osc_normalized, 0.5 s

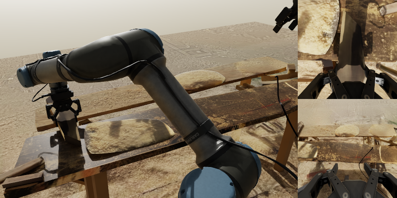R 369 -364 406, 45 0 -89, -2 -100 0, 88. L 735 459 12, -27 1 -96, 5 100 0, 80. Camera -284 599 654, 77 -42 -47, -48 -88 0

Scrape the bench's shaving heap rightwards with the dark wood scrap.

[0.000, 0.000, 0.000, 0.000, 0.000, 0.000, -1.00, -0.061, -0.408, -0.004, -0.004, 0.004, -0.007, 0.10]
